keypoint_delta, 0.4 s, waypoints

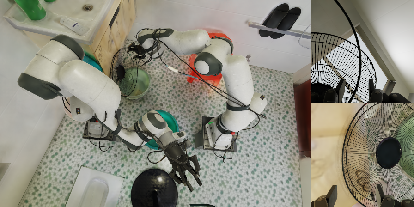R -172 958 788, -75 65 14, 61 75 -24, 63. L 164 666 -72, 50 -15 -85, 68 -54 50, 40. Camera 1514, 1 93 37, 100 -2 0

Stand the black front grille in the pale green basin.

R511497496488484504508512496 L501499501499500499499500499
